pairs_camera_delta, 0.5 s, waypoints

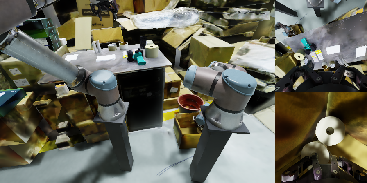R 640 372 1249, 15 78 61, -79 46 -40, 44. L -178 -442 772, 15 45 88, -98 -4 18, 88. Camera 1159, -8 -81 -58

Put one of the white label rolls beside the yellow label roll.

R: position x=-21 y=-117 z=-88 rotation rx=+0.2 ry=+0.1 rz=-0.2 grip=-40
